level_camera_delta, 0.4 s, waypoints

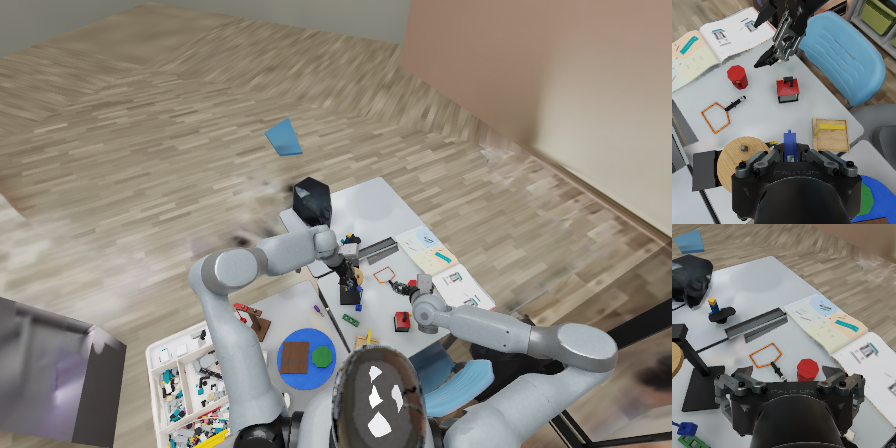R 295 1054 579, 6 71 70, 100 0 -8, 100. L 86 1027 544, 42 91 -6, -14 0 -99, 18. Camera 1292, 1 77 64, 100 -1 0

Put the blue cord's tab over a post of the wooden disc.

R500500500500500500501 L531505547500497500482
